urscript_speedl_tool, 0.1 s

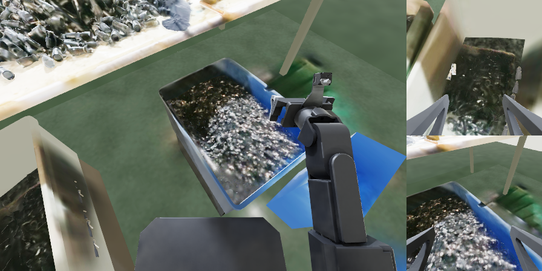R 243 388 338, -3 38 93, 100 3 2, 99. L -657 445 -21, -44 82 36, 63 0 77, 69. Base. Camera 381, 0 87 50, 100 1 0

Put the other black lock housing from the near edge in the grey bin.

speedl(in_tool([0.000, 0.000, 0.000, 0.00, 0.00, 0.00]), a=5) # right
rq_move(0) # right
speedl(in_tool([-0.024, -0.014, -0.010, 0.01, 0.00, -0.03]), a=5) # left
rq_move(76) # left
set_base([0.000, 0.000, 0.00])
